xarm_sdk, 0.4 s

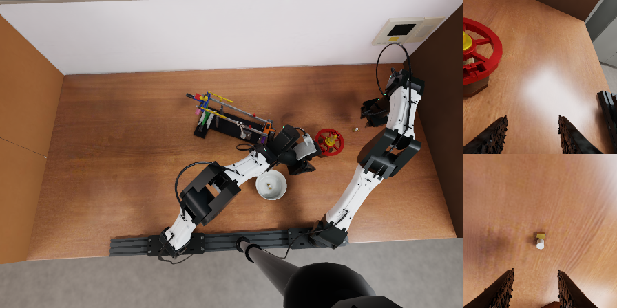R 424 -499 80, 2 -2 -100, -98 -22 -1, 34. L 249 -242 122, -15 -86 -48, -94 -3 35, 40. Camera 29 56 949, 31 -2 -95, -5 -100 0
right.set_servo_cartesian([423.9, -499.5, 80.4, -179.3, -1.5, -77.3])
right.set_gripper_position(331)
left.set_servo_cartesian([249.0, -242.3, 121.7, 144.0, -53.5, -57.6])
left.set_gripper_position(389)

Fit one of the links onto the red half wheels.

right.set_servo_cartesian([421.0, -495.2, 69.8, -180.0, -0.2, -76.8])
right.set_gripper_position(340)
left.set_servo_cartesian([249.1, -242.1, 121.5, 144.0, -53.5, -57.6])
left.set_gripper_position(391)
